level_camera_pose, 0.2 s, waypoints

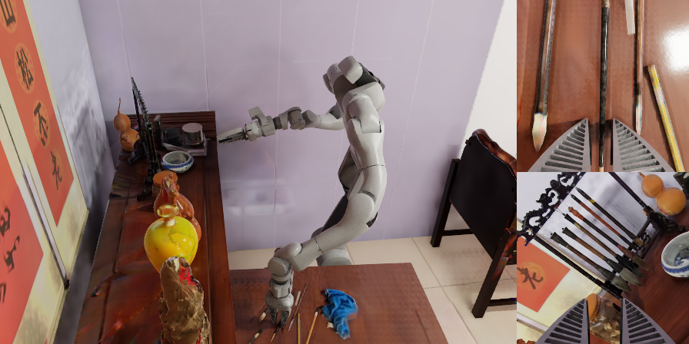R -161 999 1712, -96 25 -13, 11 77 63, 37. L 79 1471 1124, 0 100 0, 92 0 -39, 24. Camera 1486, 0 56 83, 100 0 0
R460750678404525487511577563037 L520868531500600500592500461024

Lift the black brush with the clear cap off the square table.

R460750678404525487511576563037 L520868531500600500592500461000
